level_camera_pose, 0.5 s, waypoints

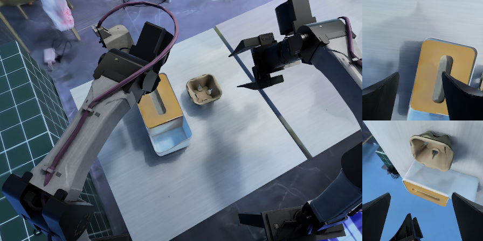R 164 587 376, -40 87 27, 29 40 -87, 86. L -130 565 319, -39 73 55, 82 1 57, 60. Camera 762, 0 94 35, 100 0 0
R541647344460587527529540413086 L468641330461573555582501557060

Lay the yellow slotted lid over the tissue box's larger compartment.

R541647344460588527529540413086 L467641330461573556582501557060
